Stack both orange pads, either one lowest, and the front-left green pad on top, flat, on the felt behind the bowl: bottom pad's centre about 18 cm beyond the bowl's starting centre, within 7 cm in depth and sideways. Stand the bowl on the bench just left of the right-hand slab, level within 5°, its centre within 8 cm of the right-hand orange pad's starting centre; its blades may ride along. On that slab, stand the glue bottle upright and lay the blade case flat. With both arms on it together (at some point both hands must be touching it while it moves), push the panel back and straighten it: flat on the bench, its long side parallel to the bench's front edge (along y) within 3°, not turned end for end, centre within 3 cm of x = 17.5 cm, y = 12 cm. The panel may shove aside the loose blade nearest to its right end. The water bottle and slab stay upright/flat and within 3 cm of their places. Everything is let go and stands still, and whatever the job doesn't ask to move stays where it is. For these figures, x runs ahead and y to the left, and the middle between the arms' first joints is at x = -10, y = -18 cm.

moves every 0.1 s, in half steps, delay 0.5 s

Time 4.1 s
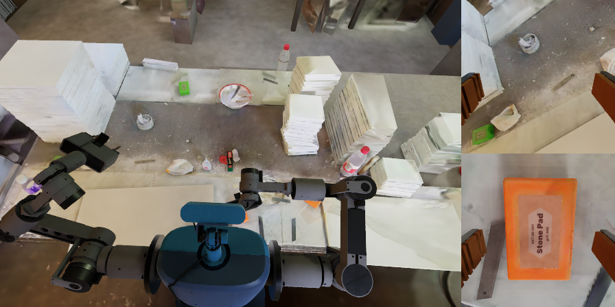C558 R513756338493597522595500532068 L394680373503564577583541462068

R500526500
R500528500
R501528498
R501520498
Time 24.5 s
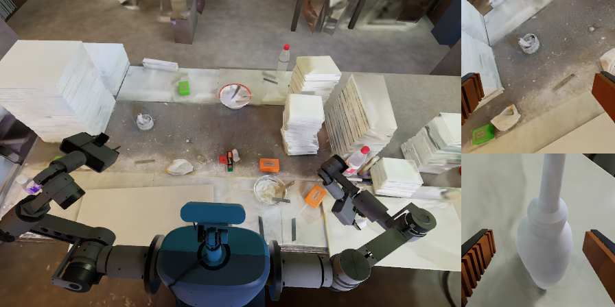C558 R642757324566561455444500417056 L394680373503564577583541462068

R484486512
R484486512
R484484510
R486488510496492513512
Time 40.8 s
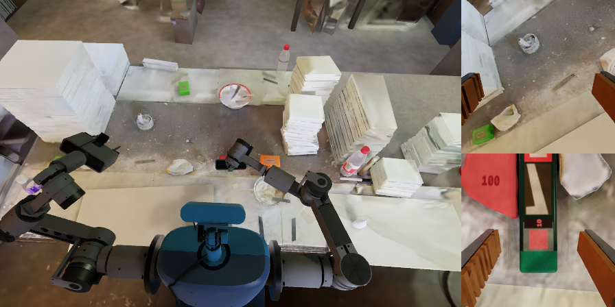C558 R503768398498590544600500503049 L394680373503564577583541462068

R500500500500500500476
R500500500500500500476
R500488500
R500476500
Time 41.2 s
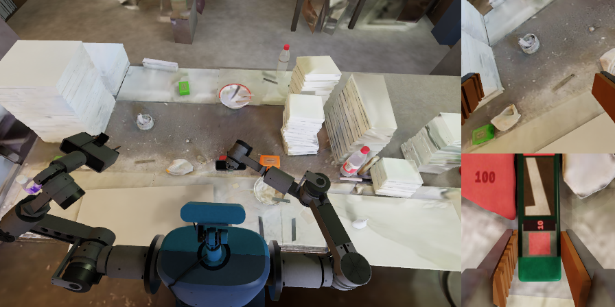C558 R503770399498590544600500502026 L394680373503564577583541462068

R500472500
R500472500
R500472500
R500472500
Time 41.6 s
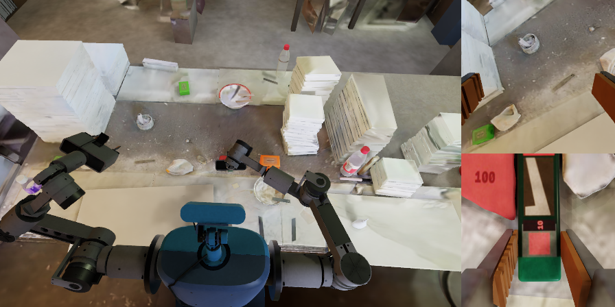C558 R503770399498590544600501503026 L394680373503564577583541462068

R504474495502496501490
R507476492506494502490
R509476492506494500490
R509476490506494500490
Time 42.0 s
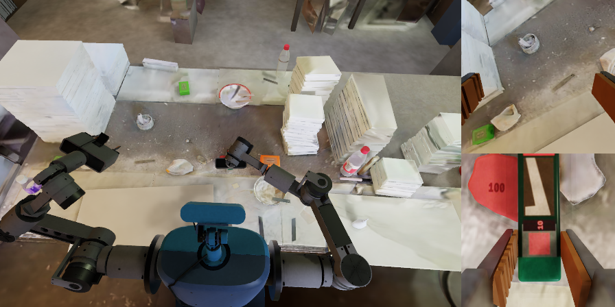C558 R503765399498590544600501503026 L394680373503564577583541462068

R509476490506494500490
R511476491506494500490
R509476490506494502490
R509476490506494502490
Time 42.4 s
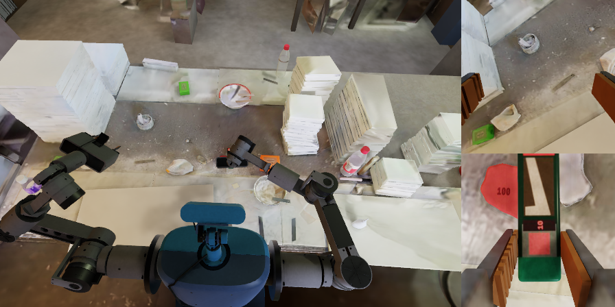C558 R504760397496589546600501506026 L394680373503564577583541462068

R509476490506496500490
R509476492506496500490
R509476490506494500490
R509476490506494502490
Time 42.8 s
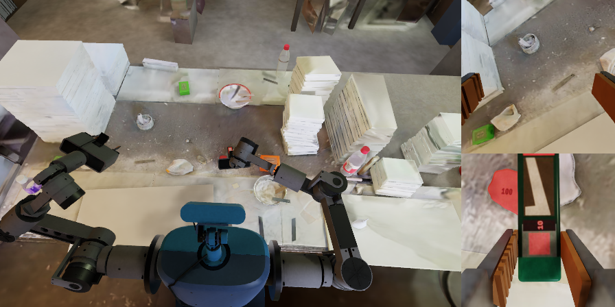C558 R505755395494587549599501511026 L394680373503564577583541462068

R509476490506494502490
R509474490508494500490
R506484495
R502496501
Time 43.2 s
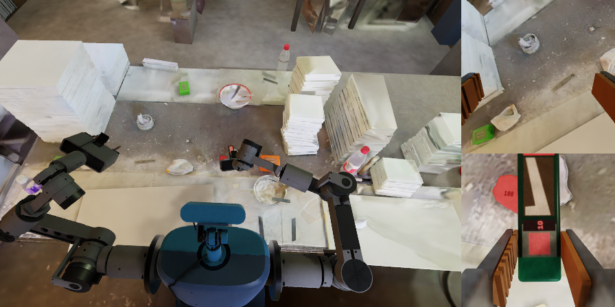C558 R507750393492584553599500515026 L394680373503564577583541462068

hold
hold
hold
R510500501497504501490
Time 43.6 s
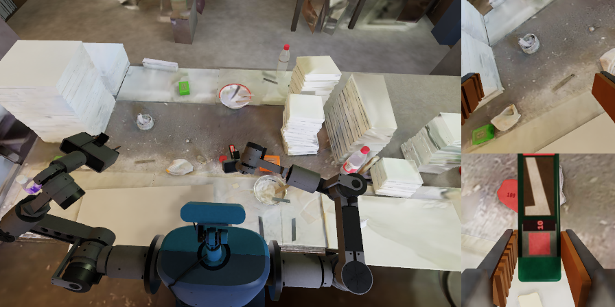C558 R509745390489582556598500519026 L394680373503564577583541462068

R539502508495514503490
R579506514494528505490
R619510514492540506490
R650514509490552505490
R676516501487562507490
R693520485487568507490
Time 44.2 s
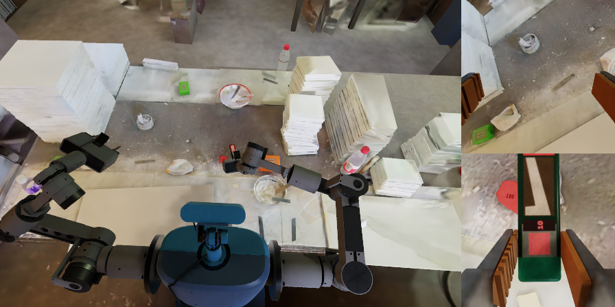C558 R511745391490582556599501517026 L394680373503564577583541462068

R703522467489574507490
R705522447490578505490
R701522427491580503490
R688522408493578502490
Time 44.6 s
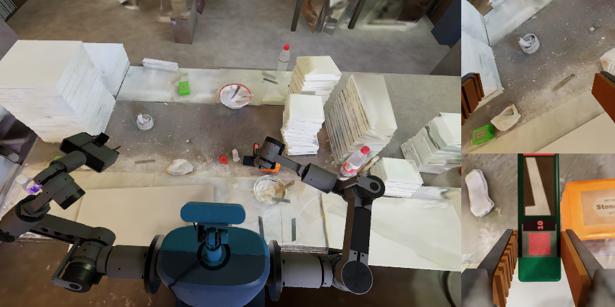C558 R537747393504585552598506483026 L394680373503564577583541462068

R672520395494576500490
R652518389494572498490
R627514391495564496490
R601510398495556496490
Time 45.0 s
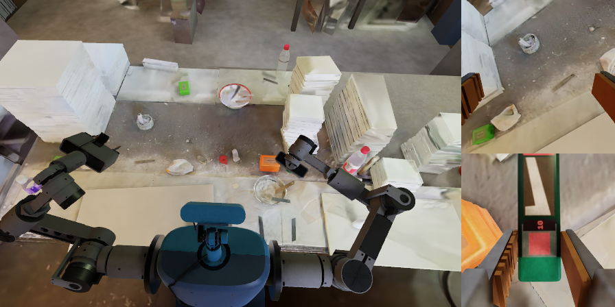C558 R579751384525590537574507433026 L394680373503564577583541462068

R576508411495546496490
R553506431497534497490
R530502459499518497490
R511500485500506500490
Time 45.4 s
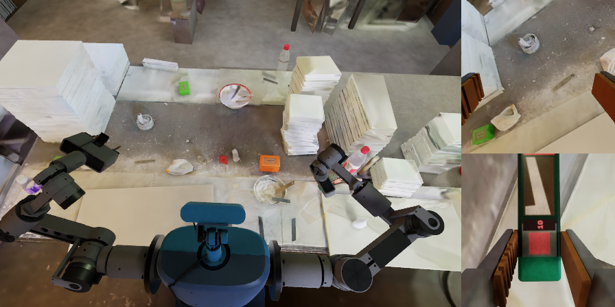C558 R613755362539591515527504404026 L394680373503564577583541462068

hold
hold
hold
hold
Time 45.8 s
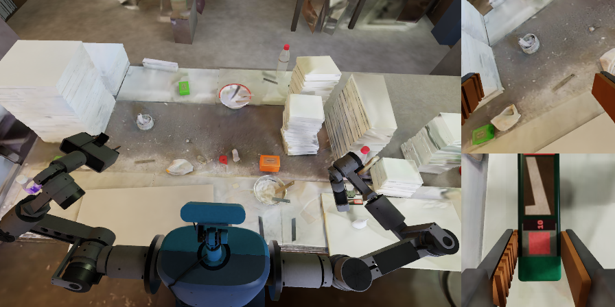C558 R628757346544590500498501400026 L394680373503564577583541462068

R501502498
R501504498
R501514498
R500522500
R500526500
R500526500
R500520500
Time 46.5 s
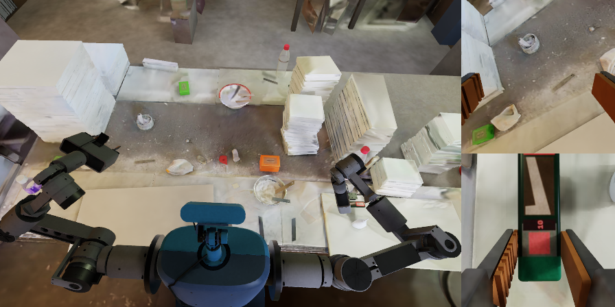C558 R629757345544590499496501400026 L394680373503564577583541462068

R501514498
R501510498
R500510500
R500506500500500500524
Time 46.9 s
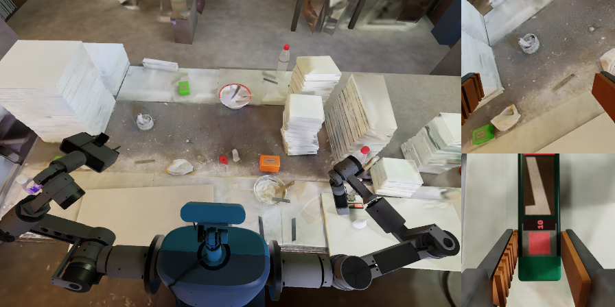C558 R628761344543590499496501400026 L394680373503564577583541462068

R500502500500500500524
R500502500500500500513
R500502500
hold
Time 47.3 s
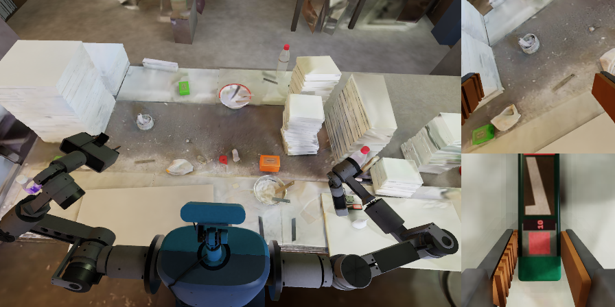C558 R628764344543590499496501400026 L394680373503564577583541462068

hold
R500488500
R500476500
R500470500
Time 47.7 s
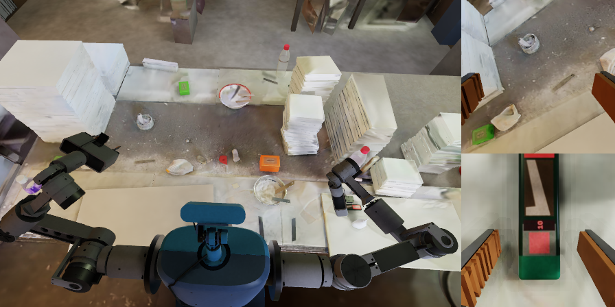C558 R628765344543590499496501400049 L394680373503564577583541462068

R500470500
R501474504499504504483
R501478509497508510484
R501480511498508512494
R501478509499508510500
R501478509499508510500
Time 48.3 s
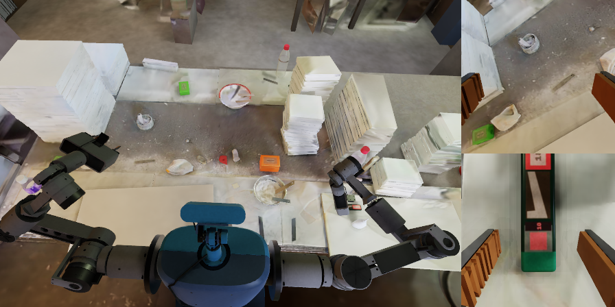C558 R628761344544590499496501400049 L394680373503564577583541462068

R501478511499508510500
R500488506498506506500
hold
hold
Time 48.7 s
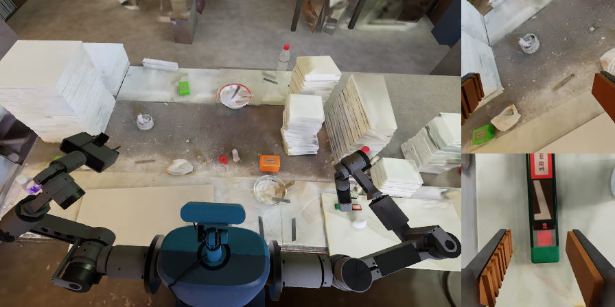C558 R629756346538593496491499400034 L394680373503564577583541462068

hold
hold
R497500501500498500500
R490498512497492501500
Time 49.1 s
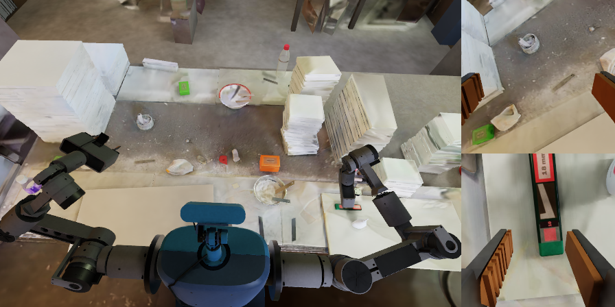C558 R629752347532594494486498401033 L394680373503564577583541462068

R478494523496486501500
R466492533494478500500
R455490544493472502500
R442490551491466503500
R429490553489462503500
R416488553487458502500
R402488553487454502500
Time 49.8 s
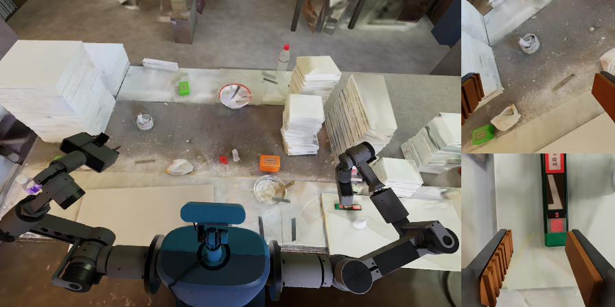C558 R626752351532594494494496400033 L394680373503564577583541462068

R390490549487450502500
R382492543485448502500
R375494532485448502500
R368498521485448502500
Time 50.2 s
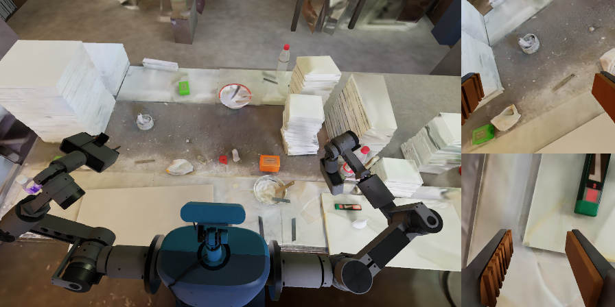C558 R613749361532595495520488403033 L394680373503564577583541462068

R364500512485448502500
R365502502485450500500
R368504492485450500500
R374506481485452502500
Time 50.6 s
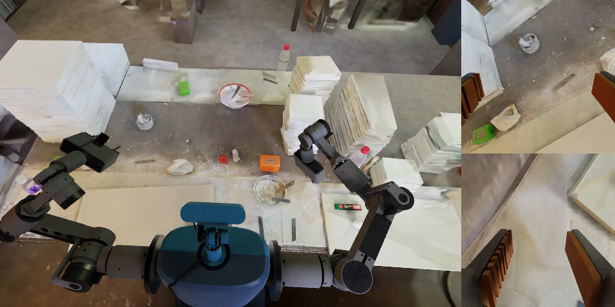C558 R590747371533594496554478418033 L394680373503564577583541462068

R383506474485456500500
R394508469487460500500
R408508467487466500500
R422508467490470499500
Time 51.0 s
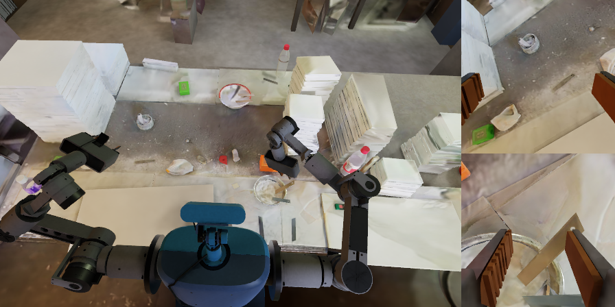C558 R563747373533594498580471447033 L394680373503564577583541462068

R436508469494476500500
R455506477494482500500
R474504488496490499500
R491502495
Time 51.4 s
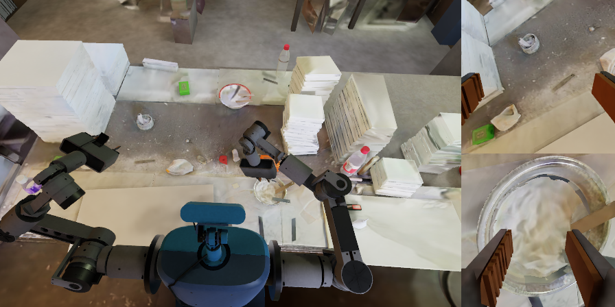C558 R540748368533594499592467478033 L394680373503564577583541462068

hold
hold
hold
hold
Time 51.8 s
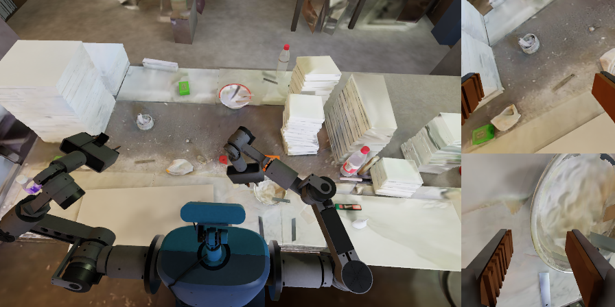C558 R528750363534594499594466494033 L394680373503564577583541462068

R503508499
R506516500
R510520501
R510520501
R510518503
R510518503
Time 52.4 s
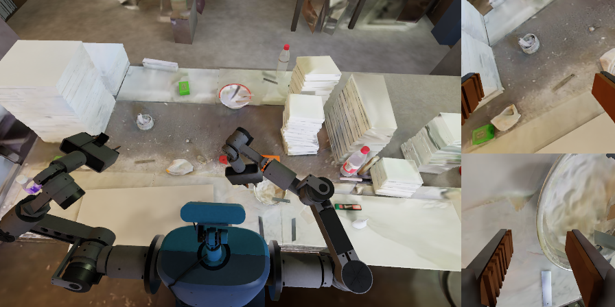C558 R528750362534594499594466495033 L394680373503564577583541462068

R508520500
R506520500
R504514499
R504512499
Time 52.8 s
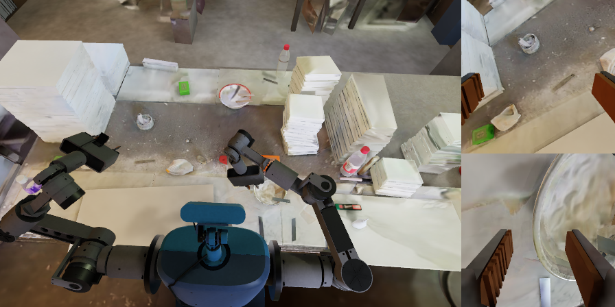C558 R530754362534594499594466495033 L394680373503564577583541462068

R504514501
R504512501
R504512499
R504512499
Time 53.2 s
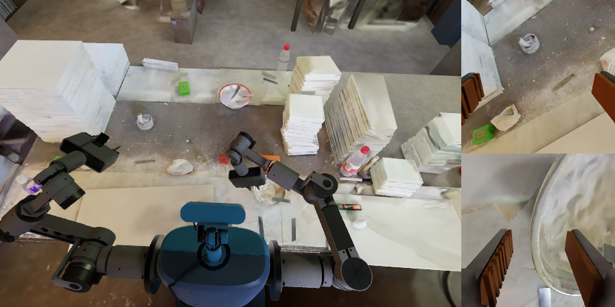C558 R531758363534594499594466495033 L394680373503564577583541462068

R502506501
R500502500499500502467
R500500500500500500467
R500500500500500500492
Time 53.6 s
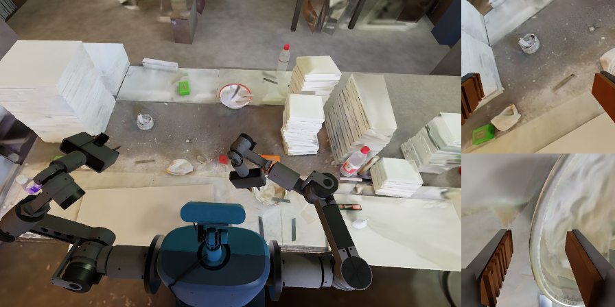C558 R532760363534594499594466495033 L394680373503564577583541462068

R500500500500500500495
R500500500500500500495
R500500500500500500495
R500490500
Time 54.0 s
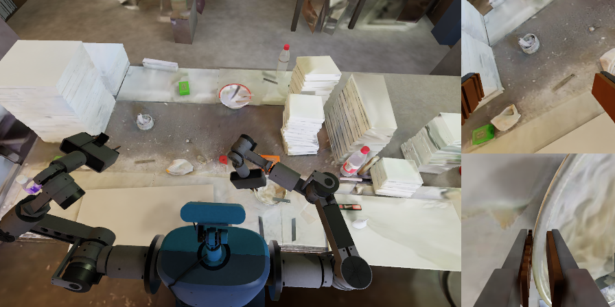C558 R532761363534594499594466495007 L394680373503564577583541462068

R500478500
R500474500
R500472500
R500484500
R502496501
hold
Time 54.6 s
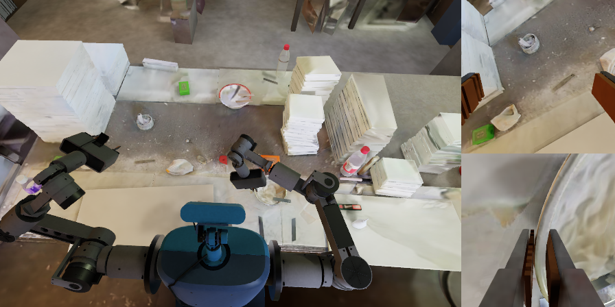C558 R532760362534594498594466495006 L394680373503564577583541462068

hold
hold
hold
R511500499
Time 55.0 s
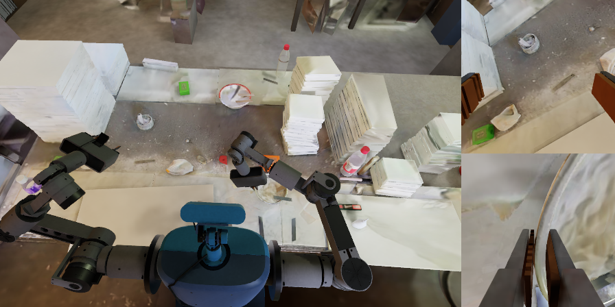C558 R532756362534594498594466495006 L394680373503564577583541462068

R523500499
R527500500
R527500500
R528500498
R530500499
R529500501
R527500500
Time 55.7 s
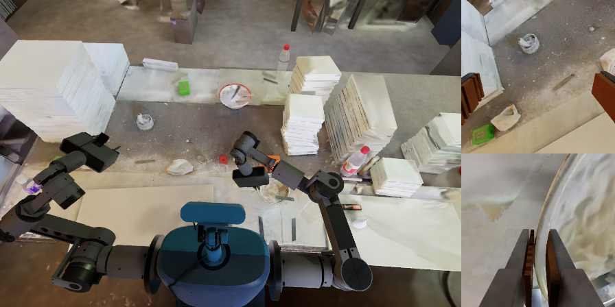C558 R535756362534594498594466496006 L394680373503564577583541462068

R528500498
R528500498
R529500501
R529500501
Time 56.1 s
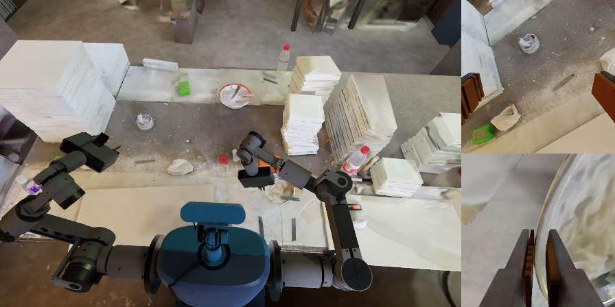C558 R541756362534594498594466496006 L394680373503564577583541462068

R528500498
R528500498
R530500499
R530500499
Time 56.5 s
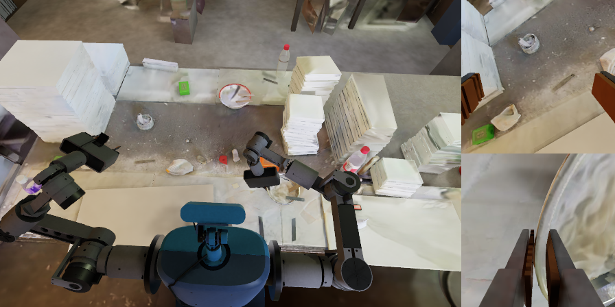C558 R547757362534594498594466496006 L394680373503564577583541462068

R527500500
R527500500
R528500498
R528500498
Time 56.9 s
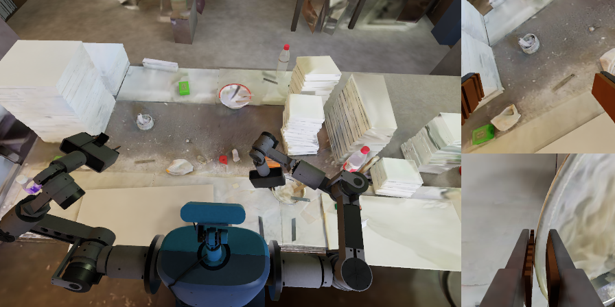C558 R553757362534594498594466495006 L394680373503564577583541462068

R527500500
R527500500
R530500499
R530500499
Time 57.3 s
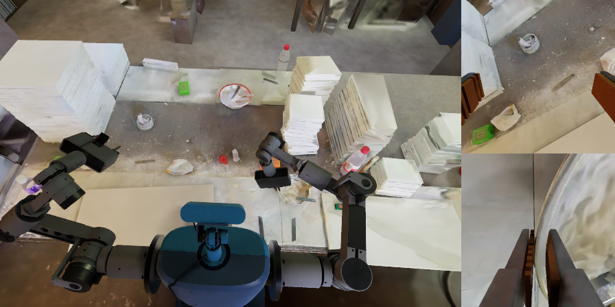C558 R558757361534594498594466495006 L394680373503564577583541462068

R527500500
R527500500
R525506500
R521512498
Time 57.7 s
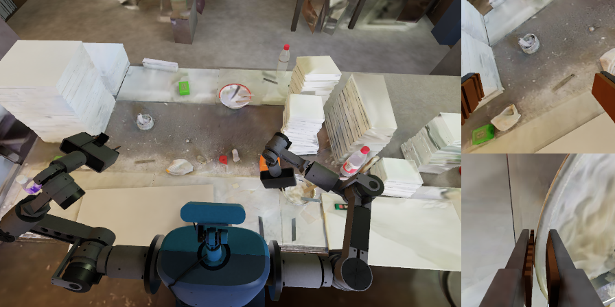C558 R564757361534594498594466495006 L394680373503564577583541462068

R521514500
R521512500
R511512499
R502510501
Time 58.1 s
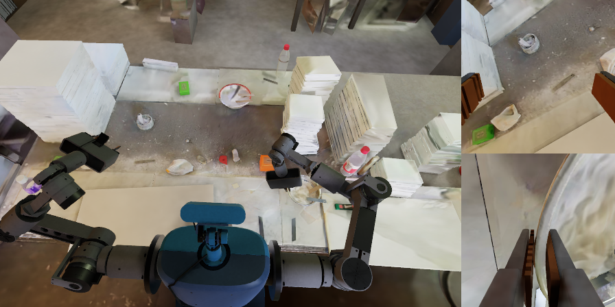C558 R570757361534594498594466495006 L394680373503564577583541462068

R500510500
R500510500
R500506500500500500527
R500502500500500500527
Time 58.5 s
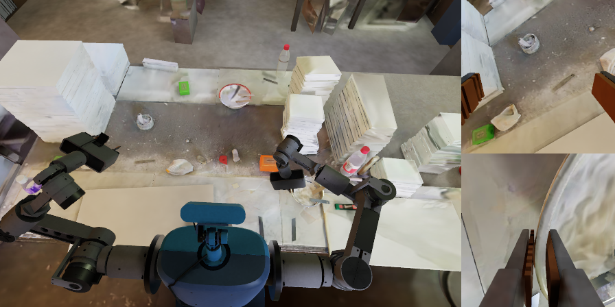C558 R574759361534594498594466495006 L394680373503564577583541462068

R500500500500500500510
hold
hold
hold
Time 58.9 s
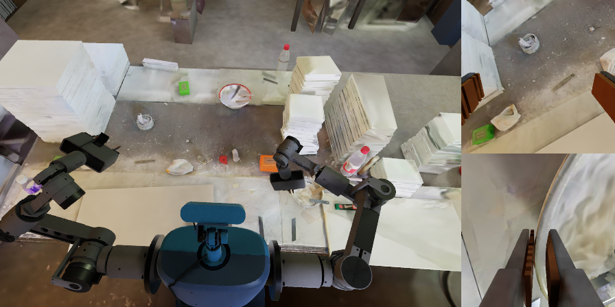C558 R574761361534594498594466495014 L394680373503564577583541462068

R496490501
R494478500
R492474500
R489474501
R489474501
R489474501
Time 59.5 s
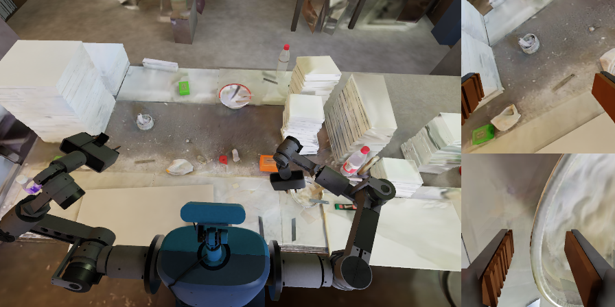C558 R574761361534594498594466495032 L394680373503564577583541462068

R494476500499508510536
R498480499498518518536
R502480501499522523512
R503480499497522522500
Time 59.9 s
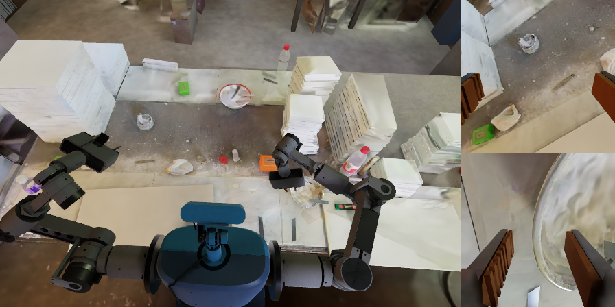C558 R572756361534594498594466495032 L394680373503564577583541462068

R503480499497524522500
R502482501497524522500
R502482501497522522500
R500480500497522522500
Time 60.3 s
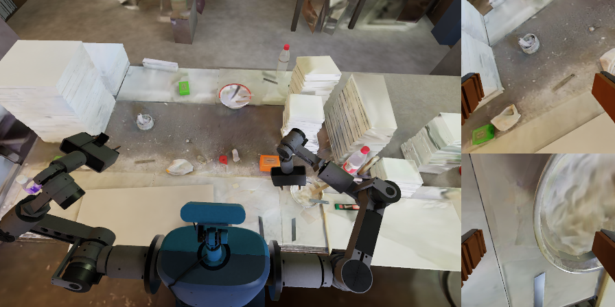C558 R571751361525597495596474488068 L394680373503564577583541462068

R500488500498512512500
R502496501
hold
hold
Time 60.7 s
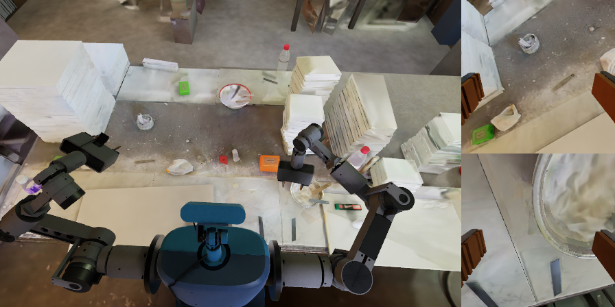C558 R571747360508599490595490472068 L394680373503564577583541462068

L496500505499496497500
L485500522497488491500
L469502547496478480500
L452510567494464473500
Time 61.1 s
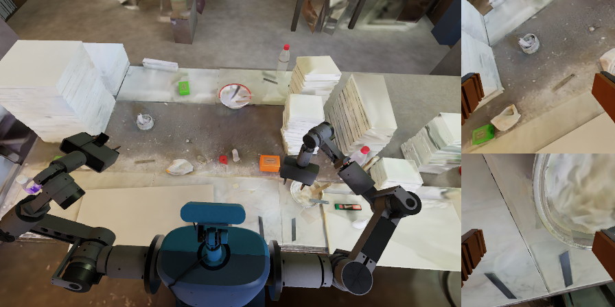C558 R572745361500599489593496465068 L394680373503564577583541462068

L432522583491452468500
L413540596488444465500
L394562603487434467500
L376586601488426471500
L361612588489420476500
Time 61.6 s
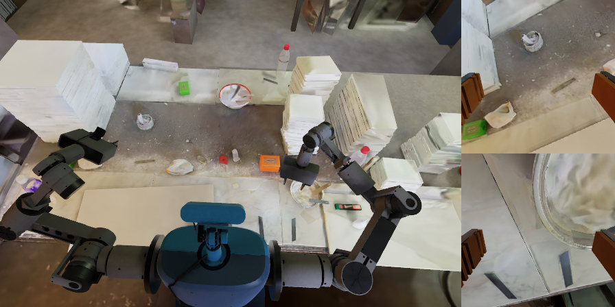C558 R572745361500599489593496465068 L389681380500566575591530473068

L351632568488418484500
L343644545488418492500
L343650518489420501500
L349646492491424510500
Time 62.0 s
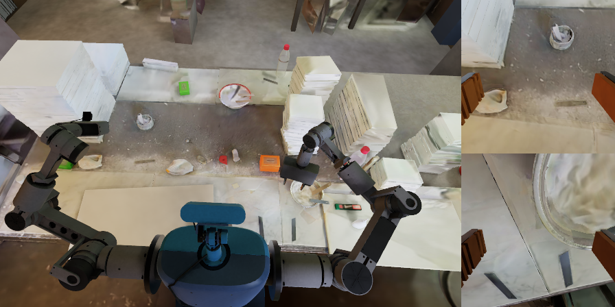C558 R572745361500599489593496465068 L368691401486573567599505516068

L362634471493432517500
L380616456493440521500
L397596449493452523500
L419574451495464522500
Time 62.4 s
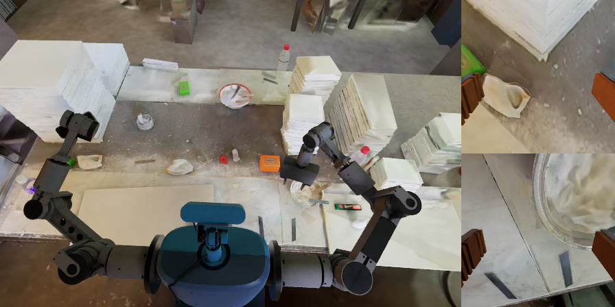C558 R572745361500599489593496465068 L336718414459580544571497571068

L442550459497474518500
L468528475497486510500
L490510493499496504500
hold
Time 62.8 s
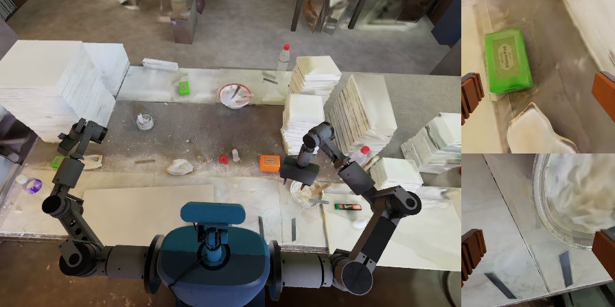C558 R572745361500599489593496465068 L307745407435575514528507596068

hold
hold
hold
L492506500
